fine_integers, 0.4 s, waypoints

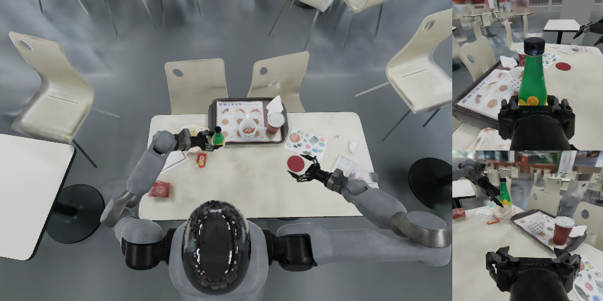R 381 -331 176, 57 67 -47, 76 -64 0, 101. L 504 16 143, 29 -80 -53, -94 -34 0, 63. Camera -18 -14 1363, 36 0 -93, 1 -100 1
38107,-33110,17588,-21528,-10028,-12942,10113,50414,1570,14346,19214,-13470,10716,6269

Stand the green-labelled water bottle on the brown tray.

38109,-33104,17595,-21537,-10027,-12928,10178,59603,-255,13590,19239,-13426,10742,2243
